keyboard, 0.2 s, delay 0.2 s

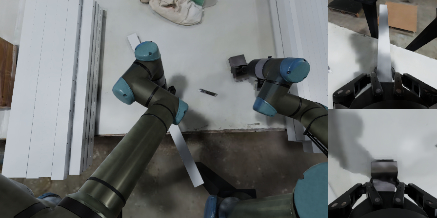R 382 735 310, -9 91 41, -98 0 -21, 67. L 11 738 123, 17 91 -39, -91 0 -41, 47. Camera 758, 2 99 14, 100 -2 0

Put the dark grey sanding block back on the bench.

R> f2 x40 L> x40
